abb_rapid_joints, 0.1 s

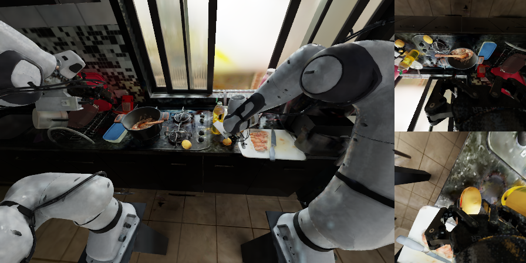R joints 16 27 8 -128 -9 154 87, 492 -158 15, 0 0 -100, 84 54 0, 73. L joints 0 -64 11 -160 6 127 1, 353 445 414, 51 -1 -86, -3 100 -3, 87. Camera -107 -5 717, 70 7 -71, 6 -100 -4
T_ROB_R: MoveAbsJ [15.5,27.2,8.4,-127.7,-9.2,153.9,86.7], vmax, fine, tool0;
T_ROB_R: g_MoveTo 72.9;
T_ROB_L: MoveAbsJ [0.4,-63.7,10.7,-160.0,5.8,127.1,1.3], vmax, fine, tool0;
T_ROB_L: g_MoveTo 87.4;

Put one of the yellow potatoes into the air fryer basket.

T_ROB_R: g_MoveTo 31.7;
